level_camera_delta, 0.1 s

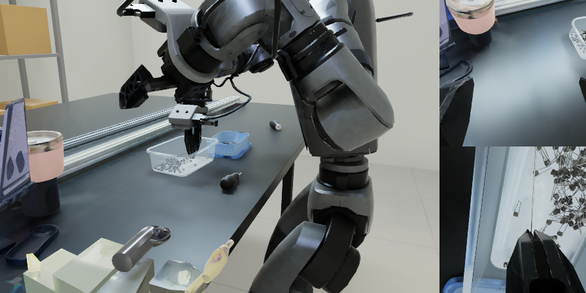R -61 243 770, -5 99 -12, -97 -1 26, 0. L -84 73 467, -59 56 58, 68 -4 73, 80. Camera 269, 0 28 96, 100 0 0

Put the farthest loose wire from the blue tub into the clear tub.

R501503502502499500514
